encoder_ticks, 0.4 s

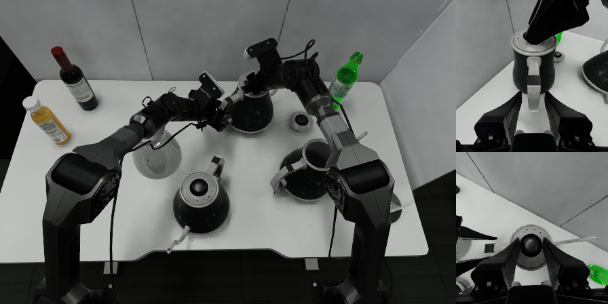R joints 19 127 -117 9 48 -19, 552 -102 190, 55 33 -77, 53 -85 1, 42. L joints -25 125 -95 -52 27 69, 494 -13 125, 44 -62 -65, -81 -58 0, 42. Camera -3 2 850, 45 -4 -89, 0 -100 4
2269,3495,716,2154,2588,1829,42,1761,3469,965,1458,2353,2838,42

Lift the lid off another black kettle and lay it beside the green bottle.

2268,3493,722,2160,2580,1825,0,1759,3469,959,1471,2359,2827,0
